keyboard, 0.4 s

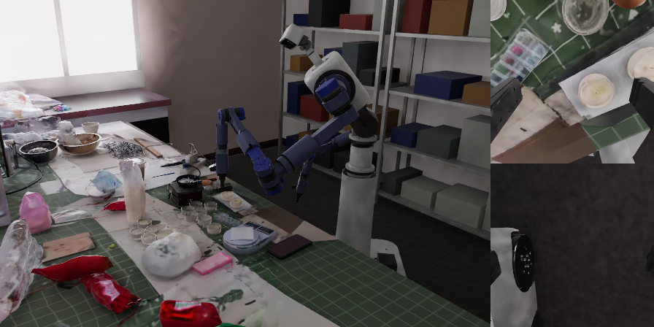R 316 1107 2440, -23 97 6, 18 -2 98, 82. L -94 705 1709, 0 100 0, -2 0 100, 68. Base. Head 26 61. Camera 839, 0 34 94, 100 0 0

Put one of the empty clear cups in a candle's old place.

R> x1 L> a14 f30 s51 i1 e1 l1 x1 B 0 0 -0.2
